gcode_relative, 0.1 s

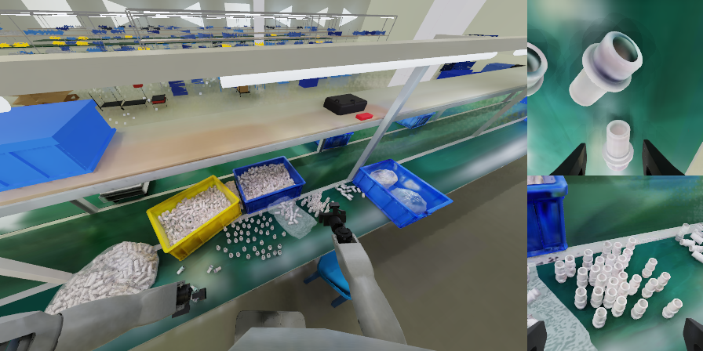R 600 -311 228, 89 -9 -44, -1 -99 17, 89. L 194 451 30, -10 31 -95, -95 -31 0, 36. Base. Camera 157 61 980, 69 0 -72, 1 -100 1

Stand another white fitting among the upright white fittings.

T2 G91 G1 X0.3 Y-0.2 Z-2.8 A0.0 B0.0 C0.0 S37.1
